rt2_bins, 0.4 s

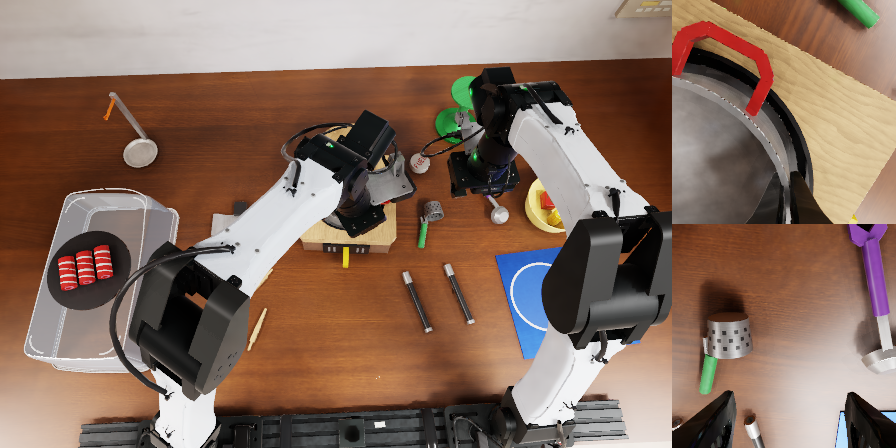R 392 -229 101, 0 0 -100, 7 -100 0, 55. L 351 -34 103, 9 -25 -96, -92 -40 2, 5. Camera 67 26 796, 36 -1 -93, -4 -100 0

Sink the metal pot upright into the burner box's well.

0 132 146 123 128 127 129 107 128 128 128 128 128 128 211
